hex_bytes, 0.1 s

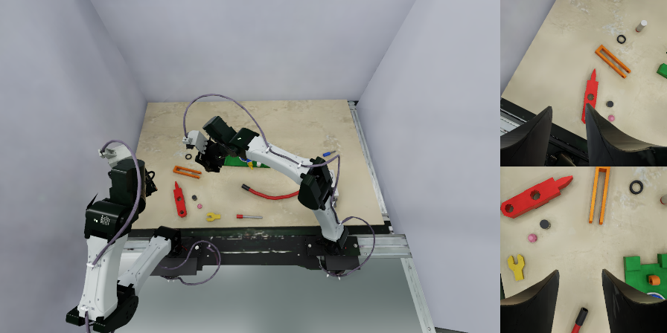R -165 775 436, -70 70 9, 13 1 99, 43. L -343 660 311, -37 55 75, 90 1 44, 34. Camera 966, -1 88 48, 100 1 0

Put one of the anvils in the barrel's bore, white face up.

8097A489182D8057E07FE81F7A37DE81C7FF7FA9A8
